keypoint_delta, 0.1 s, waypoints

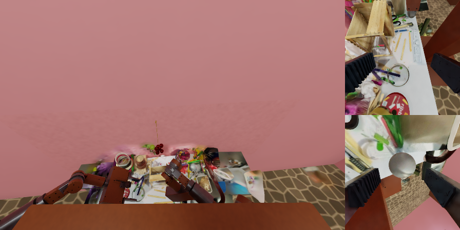R 115 801 178, 49 86 -12, 87 -50 -3, 70. L -200 735 215, 71 71 3, 5 0 -100, 88. Base. Camera 871, 0 66 75, 100 -1 0

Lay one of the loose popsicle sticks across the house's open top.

R493486501496502499504498499 L501499501499500504500500495 B500500501
